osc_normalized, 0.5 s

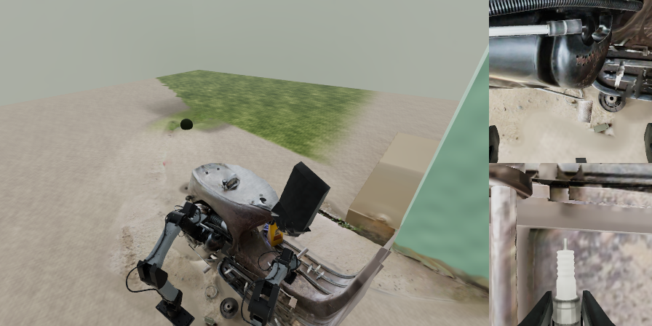R 462 -195 88, 46 -9 -89, -19 -98 0, 20. L 272 273 309, 48 -1 -88, -1 -100 1, 98. Camera -298 -414 1273, 71 48 -51, 56 -83 0

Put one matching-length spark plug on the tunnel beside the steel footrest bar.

[-0.002, 0.000, -0.006, 0.001, 0.009, 0.003, 0.29, 0.000, 0.000, 0.000, 0.000, 0.000, 0.000, -1.00]
